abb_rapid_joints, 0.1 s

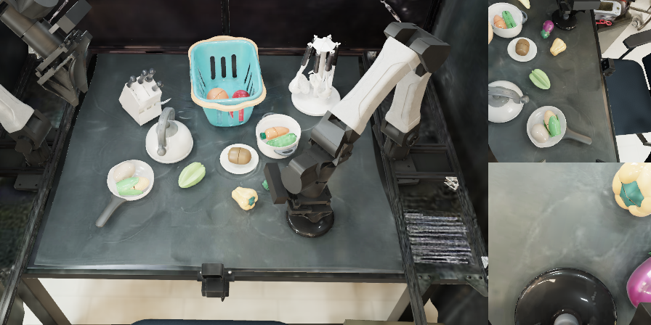R joints 34 97 59 -40 7 26, -188 -226 32, -5 25 -97, 98 20 0, 47. L joints -10 59 88 -76 5 -16, -78 271 310, -26 -64 -73, -96 10 25, 52. Camera -828 -54 1036, 62 -1 -79, -2 -100 0
T_ROB_R: MoveAbsJ [33.8,96.5,59.5,-39.6,6.7,26.5], vmax, fine, tool0;
T_ROB_R: g_MoveTo 46.5;
T_ROB_L: MoveAbsJ [-10.4,58.6,88.1,-76.2,5.4,-16.0], vmax, fine, tool0;
T_ROB_L: g_MoveTo 52.1;

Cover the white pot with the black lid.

T_ROB_R: g_MoveTo 11.8;
